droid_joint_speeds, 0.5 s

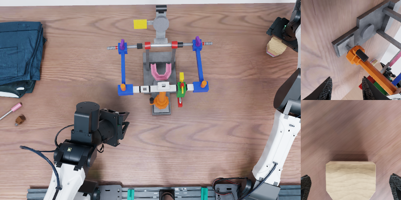R joints -18 148 139 -58 7 19, 554 -450 68, 33 -23 -92, -62 -78 -2, 85. L joints -12 50 26 -24 25 -97, 234 132 123, 52 -53 -67, 77 -5 64, 32. Camera 22 55 891, 33 0 -94, -1 -100 0

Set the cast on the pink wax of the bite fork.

[-0.04, 0.10, 0.06, 0.03, 0.00, -0.01, 0.05, 0.00, 0.00, 0.00, 0.00, 0.00, 0.00, 0.64]
